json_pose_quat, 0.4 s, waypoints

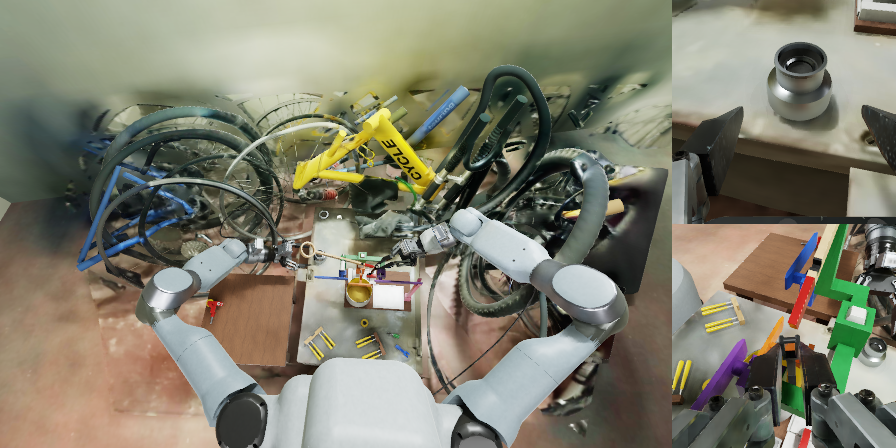R 417 -77 240, -28 82 -50, 92 38 10, 12. L 521 177 35, 18 -85 -49, -98 -21 0, 75. Camera 79 34 1187, 46 3 -89, 5 -100 -1
{"right": {"position": [0.417, -0.077, 0.240], "rotation": [0.389, -0.460, -0.734, -0.314], "gripper": 0.012}, "left": {"position": [0.521, 0.177, 0.035], "rotation": [0.318, 0.670, -0.542, 0.394], "gripper": 0.075}}

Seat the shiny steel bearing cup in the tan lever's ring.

{"right": {"gripper": 0.000}, "left": {"position": [0.529, 0.138, 0.014], "rotation": [0.317, 0.670, -0.542, 0.395]}}
